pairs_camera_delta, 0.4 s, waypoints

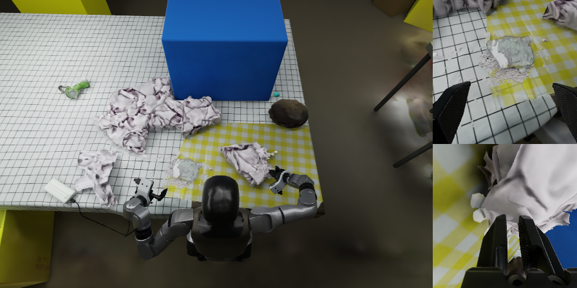R 270 144 1200, -51 -13 85, -61 -63 -47, 10. L -253 180 1038, 36 -37 86, 91 35 -23, 82. Camera 1190, 1 -47 -88

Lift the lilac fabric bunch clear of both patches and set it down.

R: position x=+51 y=+9 z=+34 rotation rx=+5.1 ry=+5.3 rz=+5.4 grip=-10 | L: position x=+0 y=+0 z=+0
